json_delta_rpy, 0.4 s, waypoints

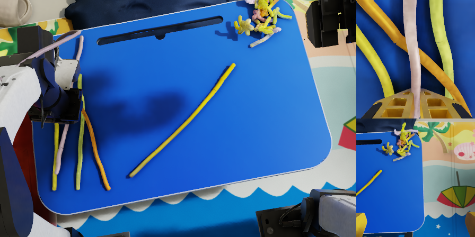R 269 -271 303, 47 -1 -89, 1 -100 1, 94. L 293 222 12, 2 0 -100, -22 -97 0, 3. Camera 5 2 847, 28 -1 -96, -15 -99 -4

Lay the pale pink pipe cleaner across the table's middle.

{"right": {"position": {"x": 0.1, "y": 0.0, "z": 0.1}}, "left": {"position": {"x": -1.8, "y": -6.8, "z": 38.2}, "rotation": {"roll": 0.2, "pitch": 0.8, "yaw": 0.1}, "grip": 0.00}}
